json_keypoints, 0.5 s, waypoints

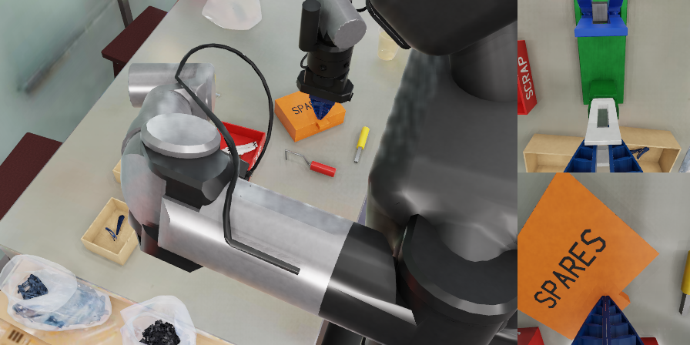R 247 -352 58, 1 0 -100, -100 0 -1, 0. L 406 -22 125, 0 0 -100, -11 99 0, 9. Camera 85 414 937, 22 -53 -82, -92 -38 0
{"right": {"points": [245.6, -352.3, 178.2, 256.5, -352.0, 58.3, 236.5, -352.1, 58.1]}, "left": {"points": [406.1, -22.6, 245.3, 404.6, -7.5, 125.3, 407.9, -36.6, 125.2]}}

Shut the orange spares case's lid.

{"left": {"points": [407.9, -22.9, 242.5, 407.2, -12.0, 122.5, 409.4, -31.9, 122.4]}}
